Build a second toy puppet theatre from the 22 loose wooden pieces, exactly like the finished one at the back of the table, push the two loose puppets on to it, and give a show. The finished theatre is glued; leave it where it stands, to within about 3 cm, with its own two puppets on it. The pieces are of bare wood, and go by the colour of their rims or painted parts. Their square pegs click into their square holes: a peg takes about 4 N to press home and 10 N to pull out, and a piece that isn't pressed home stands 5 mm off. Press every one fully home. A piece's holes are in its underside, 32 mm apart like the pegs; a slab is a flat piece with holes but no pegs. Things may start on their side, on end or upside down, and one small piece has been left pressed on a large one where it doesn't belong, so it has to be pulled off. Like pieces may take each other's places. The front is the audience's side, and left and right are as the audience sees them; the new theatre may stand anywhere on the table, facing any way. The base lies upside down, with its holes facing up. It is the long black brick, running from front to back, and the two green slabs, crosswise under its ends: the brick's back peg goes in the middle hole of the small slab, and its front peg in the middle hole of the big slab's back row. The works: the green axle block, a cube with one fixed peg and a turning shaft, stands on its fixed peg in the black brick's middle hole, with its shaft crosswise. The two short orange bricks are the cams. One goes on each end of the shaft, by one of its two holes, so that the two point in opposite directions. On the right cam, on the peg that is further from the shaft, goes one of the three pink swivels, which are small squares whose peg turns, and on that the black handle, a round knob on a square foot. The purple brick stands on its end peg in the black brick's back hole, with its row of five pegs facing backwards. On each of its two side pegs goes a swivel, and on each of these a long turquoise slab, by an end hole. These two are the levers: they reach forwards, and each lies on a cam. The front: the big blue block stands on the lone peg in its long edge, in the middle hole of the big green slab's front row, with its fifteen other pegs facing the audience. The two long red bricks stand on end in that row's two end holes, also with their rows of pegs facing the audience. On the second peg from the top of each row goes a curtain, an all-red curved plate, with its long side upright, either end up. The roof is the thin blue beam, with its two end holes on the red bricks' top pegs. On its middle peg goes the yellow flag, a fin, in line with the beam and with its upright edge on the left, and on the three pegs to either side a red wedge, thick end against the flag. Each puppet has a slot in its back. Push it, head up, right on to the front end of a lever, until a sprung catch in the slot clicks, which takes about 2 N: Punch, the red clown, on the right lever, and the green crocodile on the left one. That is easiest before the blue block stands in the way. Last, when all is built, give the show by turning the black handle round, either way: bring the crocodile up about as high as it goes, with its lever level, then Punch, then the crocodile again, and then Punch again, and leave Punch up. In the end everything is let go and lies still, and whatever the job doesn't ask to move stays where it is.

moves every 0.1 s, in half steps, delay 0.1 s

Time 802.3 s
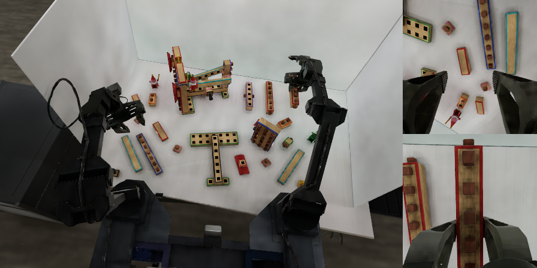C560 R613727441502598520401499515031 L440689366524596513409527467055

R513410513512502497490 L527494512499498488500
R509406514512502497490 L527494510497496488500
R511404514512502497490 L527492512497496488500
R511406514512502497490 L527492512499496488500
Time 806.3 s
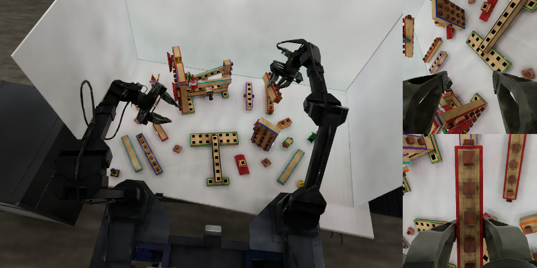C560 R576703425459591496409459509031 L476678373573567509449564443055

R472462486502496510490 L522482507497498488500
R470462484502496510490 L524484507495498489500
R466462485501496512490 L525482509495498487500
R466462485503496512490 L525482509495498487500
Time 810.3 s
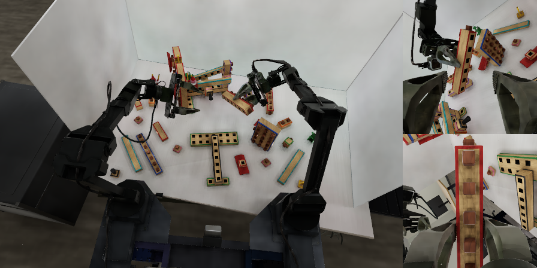C560 R533690395414539466451418530031 L499668378592538509481564426055

R474458475498500517490 L504492501
R476456477499500515490 L506492501
R476456477497500515490 L506492501
R479454478496500517490 L508494500
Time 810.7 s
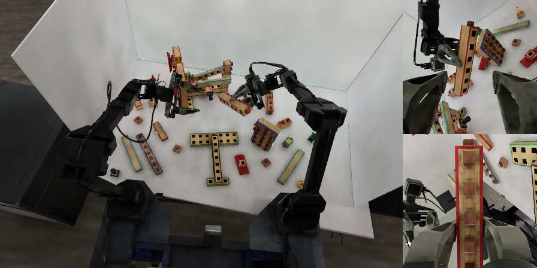C560 R529687391411530465458416535031 L499668378592538509481564425055

R478454476496500517490 L508494500
R476456477496500517490 L506494501
R476454475496500517490 L507492503
R481458480497500515490 L506492501
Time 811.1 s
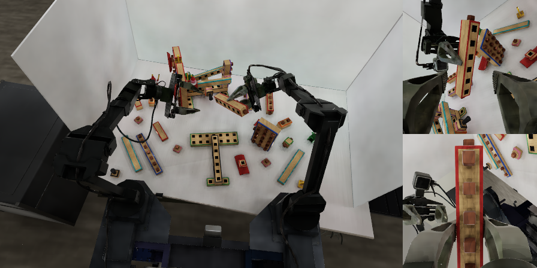C560 R526684388409521464465415540031 L499668378592538509481564426055

R483458479497500515490 L507492503
R485458479496502517490 L506492501
R480454476494502518490 L506492501
R480452474494502520490 L506492501
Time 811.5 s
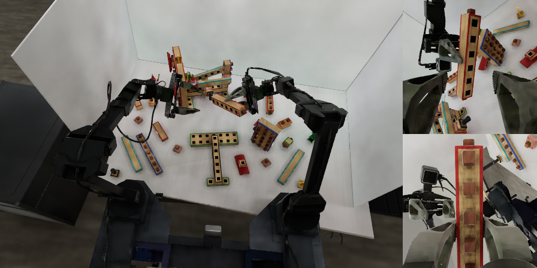C560 R523680385407512465472415545031 L499668378592538509481564426055

R482456475496502517490 L506490501
R484454477494502518490 L506492501
R486452476492504520490 L506492501
R486452475492504520490 L506494501
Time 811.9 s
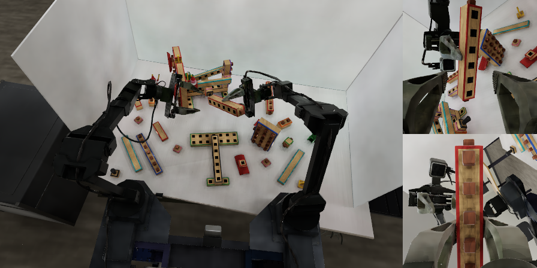C560 R520676382406501467481416552031 L499668378592538509481564426055

R486454476492504520490 L506492501
R489458480496502517490 L506492501
R492462481495504515490 L506494501
R492458481495504515490 L507492503
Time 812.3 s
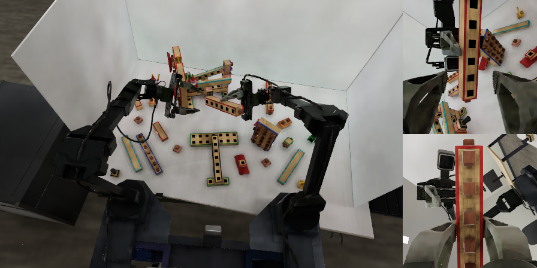C560 R518673379405490470490419558031 L499668378592538509481564426055

R494458481494504518490 L506494501
R494460483494504518490 L506494501
R494464483495504515490 L506492501
R494464485499504513490 L506492501
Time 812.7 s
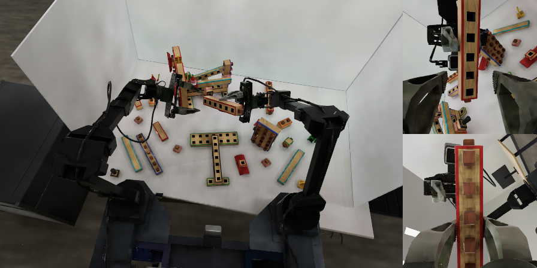C560 R516669377405481474498422563031 L499668378592538509481564426055

R494466485499504513490 L506494501
R499468486499504513490 L506494501
R499470486497504513490 L505492503
R501468485499502513490 L506494501
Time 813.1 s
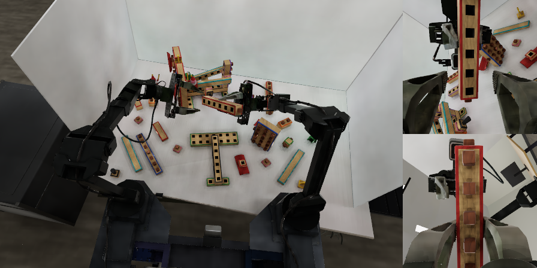C560 R515667376406475478504425567031 L499668378592537509481564425055

R499470488498502511490 L504492501
R499470488500504510490 L506492501
R501470487498504511490 L504496501
R499470486498502511490 L504494501
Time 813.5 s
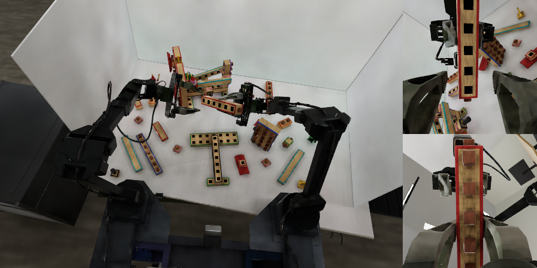C560 R515665375407470481509428569031 L499668378592537509481564426055

R500476490500502510490 L504494501
R501474487500502510490 L506494499
R503472487498504511490 L504494499
R501474487496504511490 L505494503
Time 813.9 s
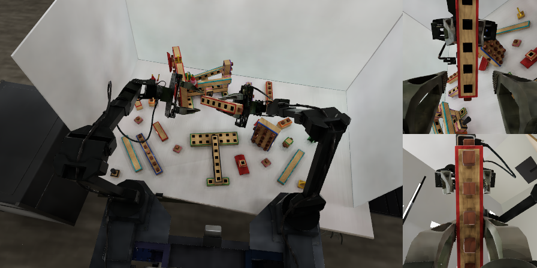C560 R515664374407466484513431571031 L499668378592537509481564426055

R501474487496504511490 L504494501
R501474487498504511490 L504496501
R504476489500502508490 L504496501
R502480491 L506496499
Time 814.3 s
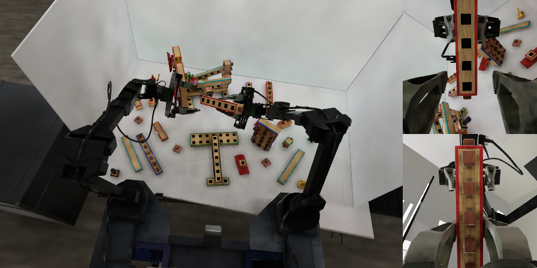C560 R515662373409461488518435573031 L499668379592537509481564426055

R502482491 L504494501
R503484493 L504494499
R502482491505498503490 L504494501
R502482491 L502494501
R503484493 L504496501
R503484493 L504494499
R503486493 L504494501
R503486493 L504496499
R502484491505498503490 L504494501
R502484491 L504494499
R502484491 L504494501
R502484491 L504494501
R503484493 L504494501
R503484493 L504494501
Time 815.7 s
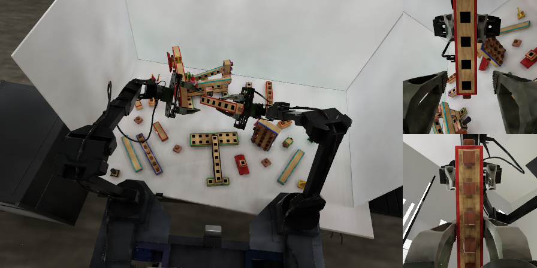C560 R515662373409461489519435573031 L499668379592537509481564426055

R501488496 L502494501
R501490496 L504496499
R503490495 L504496501
R501490494 L504494501
R501490496 L504494501
R501490496 L504494501
R503490497 L506494499
R503488495 L504492499
R503490495 L504496501
R501490496 L513496501
R503492497 L519496502501498498500
R501490496 L519494502
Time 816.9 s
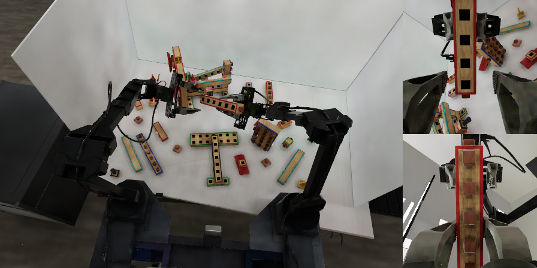C560 R515661372409461488519434573031 L500668379592537509481564426055

R501492498 L519496502
R501490496 L521494501499498496500
R503490493 L519496502
R501490496 L517498502
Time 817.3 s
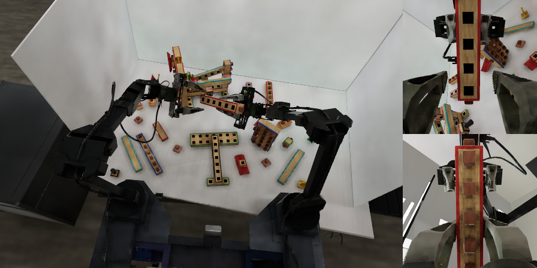C560 R515661372409461488519434573031 L503667379593536510483565426055

R501490496 L516500500
R503490495 L515502501
R501490496 L516500500
R501490496 L516500500
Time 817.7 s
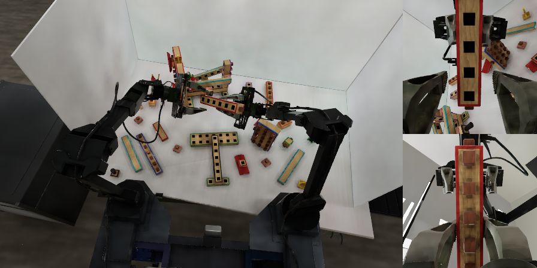C560 R515661372409461488519434573031 L505668379593536511483565426055

R501490496 L515498501
R503490495 L515496503
R501490496 L517496502
R501490496 L516498500
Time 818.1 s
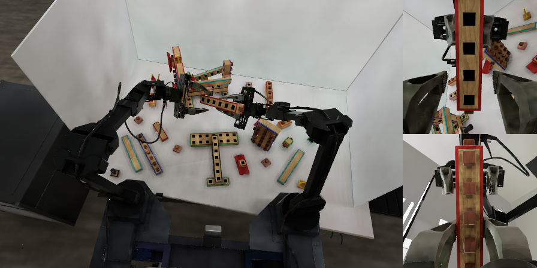C560 R515661372409461488519434573031 L507669379593536511483564425055

R501490496 L517496502501502498500
R503490497 L515498503
R501490496 L515496503
R501490496 L515498501
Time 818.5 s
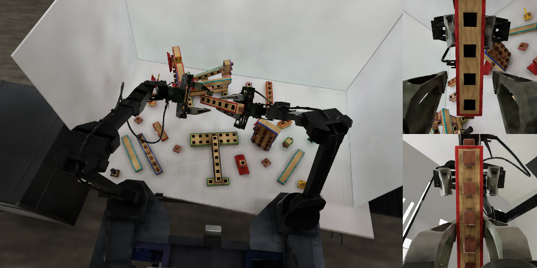C560 R515661372409461488519434573031 L509669380593536510483564425055

R501490496 L511496502
R501490498 L510492500
R503490497 L506494501
R503490495 L505492503
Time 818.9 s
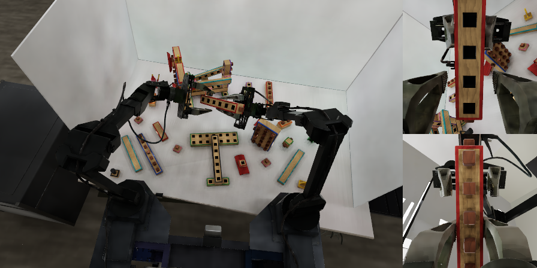C560 R515661372409460488519434573031 L510670380593536510483564425055

R501492496 L506496501
R501494498 L504494501
R501494498 L504492501
R501492498 L504492501
R501494498 L504494501
L504492501
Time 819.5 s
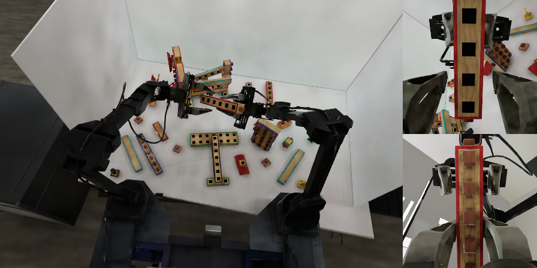C560 R515660372409460488519434573031 L510670380593536510483564425055

L504494499
L504494501
L502496501
hold
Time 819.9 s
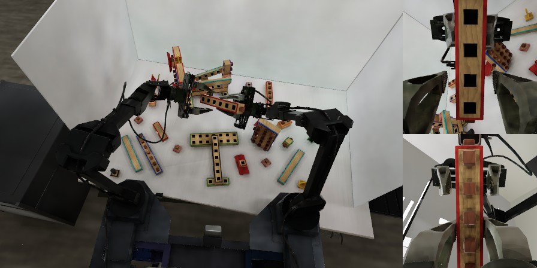C560 R515660372409460487519434573031 L510669380593536510484565426055

hold
L501498498
L502496500
hold
L502496500
hold
hold
hold
L501496498
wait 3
L500502498
L498508499498498500500
L494512499
L491514498497496503500
L491512498
L495510497
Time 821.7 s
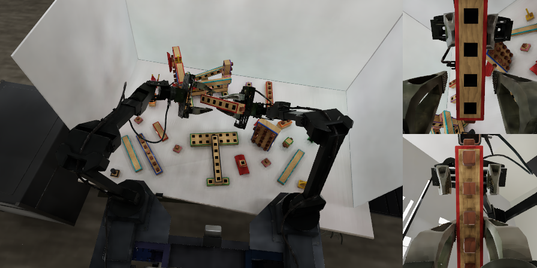C560 R515660372409460487519434573031 L510669380593536511484565426055

L495508497
L495506495
L495506495
L493506497
L495506495
L495506495
L495506495
L495506495
L495506495
L495504495
L495506495
L495506497
L495506497
L495504497
L495504497
L495506495
L496504499
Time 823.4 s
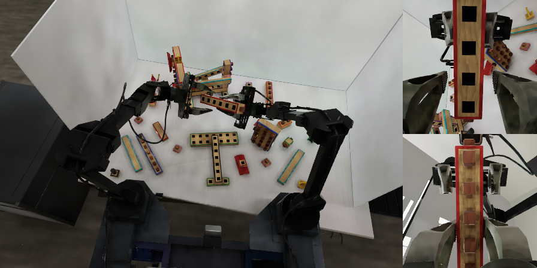C560 R515660372409460487519434572031 L510670380593536511484565425055

L496504499
L496504499
L497504497
L497504497
L496504499
L496502499
L497506497496500501460
L498504499498500500460
L498504499498500500460
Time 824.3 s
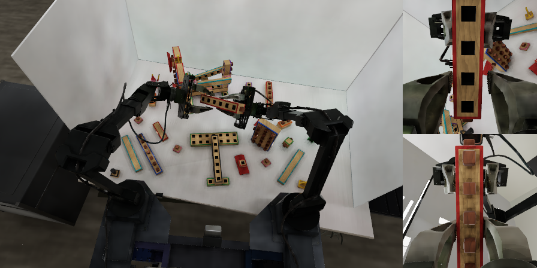C560 R515660372409460487519434573031 L510670380593536511484565425037

L496504499498500500470
L497506497498500500470
L498506499496500501470
L498504499
L496504499
L496506499
L497506497
L498504499
L498506499
R503498503 L498506499
L498504499
L496504499
L498504499
L498506499
L498506499
L496506501
L498504499
L498504499
L498506499
L498504499
L498504499
L497506497
L498504499
L498504499
L498506499
L496504499
L498506499
L498504499
R500498500500500500525 L498504499
R498500499500500500525 L498506499
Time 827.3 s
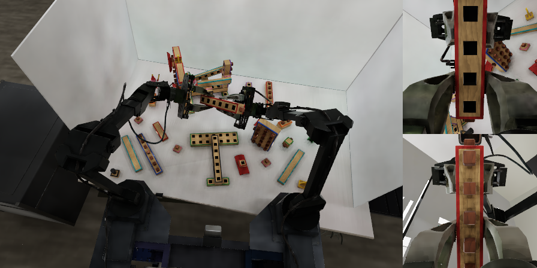C560 R515660372409460487519434573033 L510670380593536511484564425031

R500500498500500500521 L498504499
R499504496
R496506493 L498504500
R498506492
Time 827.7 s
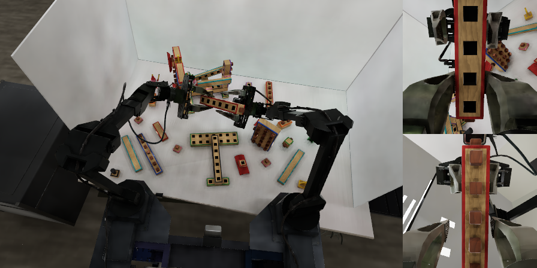C560 R515659372410459489521434572055 L510670380593536511484564425031

R498506492
R498506492
R499508494 L498504499
R507512496
R518516498
R527522500499498496500 L498504500
R530528503
R525530502497500495500 L498504500
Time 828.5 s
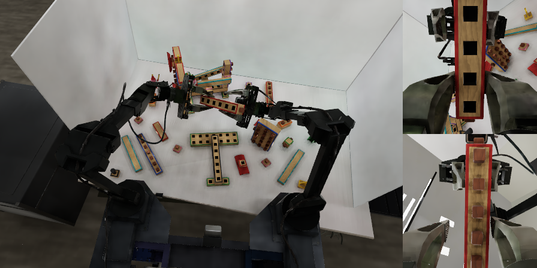C560 R518660373410459488521433571055 L510670380593536511483564425031

R524528496496500493500 L498504500
R527524492498500490500 L498504500
R532524488499500488500 L498504500
R534520486501500487500
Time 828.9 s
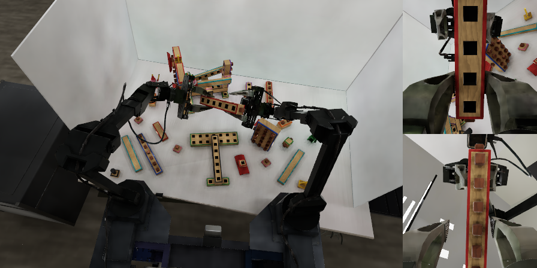C560 R523662374408461490521433571055 L510670380593536511484564425031

R534520488501500487500
R530518487499500488500
R529520485499500488500 L504504499
R528522481499502486500 L504506499500502502490
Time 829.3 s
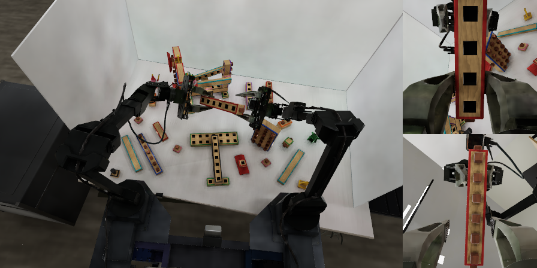C560 R529663373406466491519430569055 L510670380593536511484564425031

R528522481501502485500 L510508498501504504490
R528524481500502484500 L513506495499508504490
R528524481499500486500 L516504496501508504490
R528524481499500486500 L516500496503508503490
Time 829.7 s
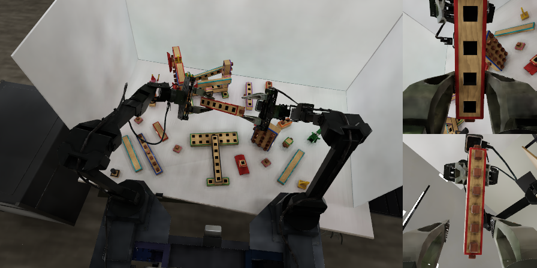C560 R534665372404473494516428568055 L510673379592538509481562424031

R530524481499502486500 L516498496503508503490
R521520483497500488500 L514494499502506501490
R521522483497500488500 L518498496503508503490
R522524480497500486500 L519504495503510505490
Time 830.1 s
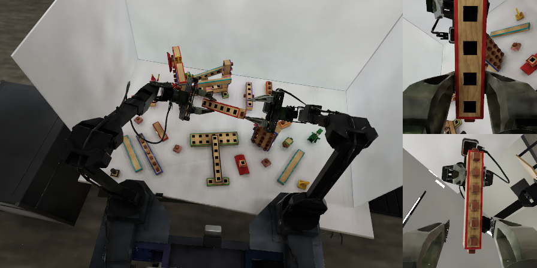C560 R539666370402479495513427567055 L512674378591540506478561424031

R526524478497502486500 L523506493501512506490
R528526477499502486500 L523504495501512506490
R527526475496502484500 L521504495501510506490
R527528475496502484500 L523504493503512505490
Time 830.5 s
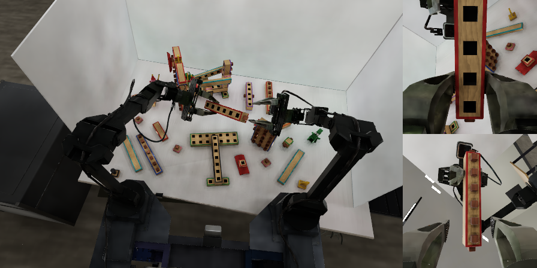C560 R543668368401485498510426566055 L514676377590543500472559425031

R529528477496502484500 L523506493503512505490
R520522481496500491500 L518500498503508503490
R518522479498500490500 L518502496503508503490
R518526473495500489500 L521504493503510505490
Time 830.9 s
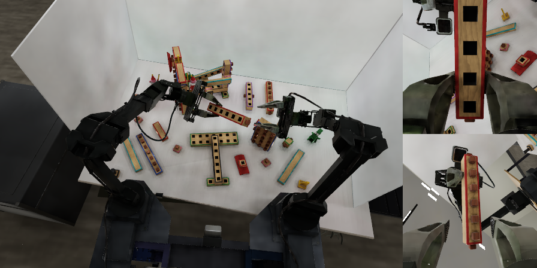C560 R548670366400492500507425566055 L517679376589546496466558426031

R523528474495502487500 L523508493503512505490
R525528474494502485500 L523510493502512508490
R524528472495502487500 L523510493502512508490
R524528472495502487500 L525506492503514505490
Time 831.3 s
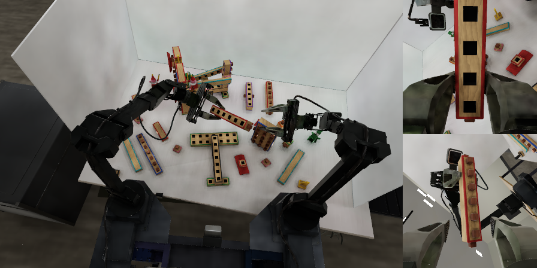C560 R552673363400498503503425566055 L519681375586550491460556427031

R525530474495502487500 L524506490503514505490
R517526476493500489500 L519502494503510503490
R515524476494500491500 L517502494503508505490
R516526472493500489500 L519506494503510505490
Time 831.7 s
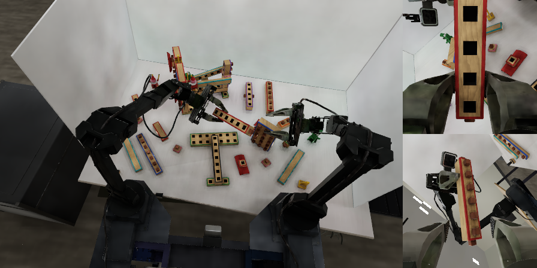C560 R556675360400505505500424566055 L521684373584553485454553429031

R519528469493500487500 L523508493504512507490
R521528468493500487500 L523508493504512507490
R521530468493500487500 L522510491504512507490
R521530468493500487500 L521510491504512507490
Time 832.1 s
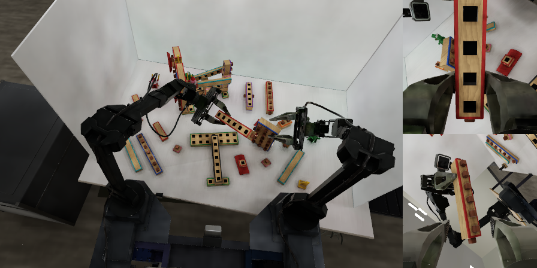C560 R560677357401511507496425566055 L524687371580557481447551432031

R519530469493500487500 L521508493503512505490
R513524474494500491500 L518504496503508503490
R512524473494500491500 L519502494505508503490
R513528468493500489500 L519506492505510505490
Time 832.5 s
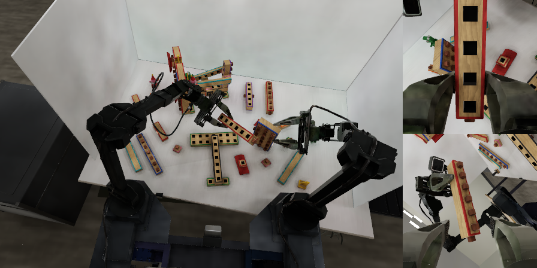C560 R563680354402518508492426567055 L526690370577560476442548434031

R517530467491500488500 L523508493504512507490
R517530465491500488500 L522510491504512507490
R517530465491500488500 L522510489504512507490
R516530463491500488500 L522510491506512507490
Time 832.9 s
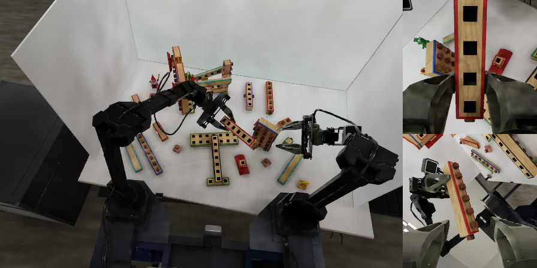C560 R566682350404525510488428568055 L528694368572563472436545438031

R515528466493498487500 L521510491506512507490
R515530466491498488500 L522512489504512507490
R515530466491498486500 L522514491504512507490
R514532464491498486500 L522514489506514509490
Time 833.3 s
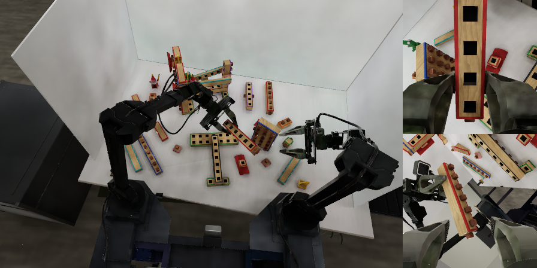C560 R569685346406533510483430569055 L531698366567567468430542442031

R514532464491498486500 L524514488506514509490
R514532462491496486500 L524514488506512509490
R513530466493498487500 L522512489506512507490
R511528467491496488500 L522512491506512507490
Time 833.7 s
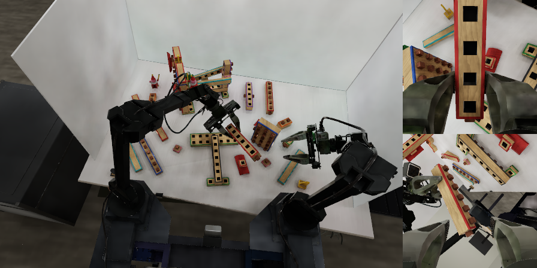C560 R572688342409541510477433570055 L533702364561571464424538447031

R511526469491494486500 L522514489506512507490
R511526469491494486500 L524514486506514509490
R512526471491494486500 L522516487508514508490
R512528471491496486500 L522518487506514509490
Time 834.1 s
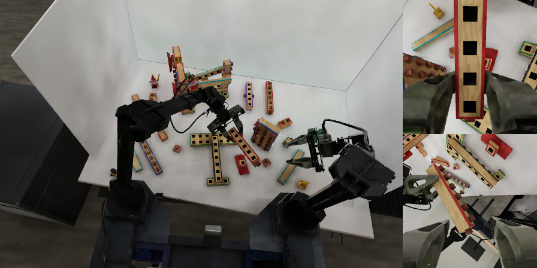C560 R574691339413549507470436571055 L536707362554575461419534452031

R510526473489496488500 L521514491506512507490
R509524475489494488500 L521512491506512507490
R509522477491492488500 L521512491508512508490
R511520479493492487500 L522514487510514508490
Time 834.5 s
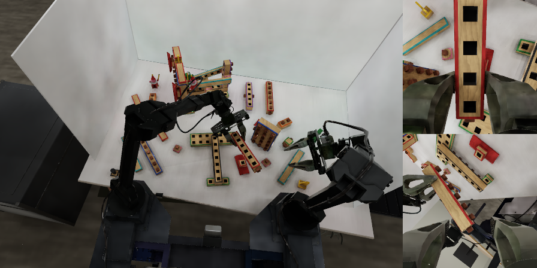C560 R576693336418557505463440571055 L538711360547578459414529458031

R512520483492492485500 L522516489510514508490
R512522483492492485500 L522514491510514506490
R513520485494492485500 L521512491508512506490
R514518489495490487500 L521510491508512506490
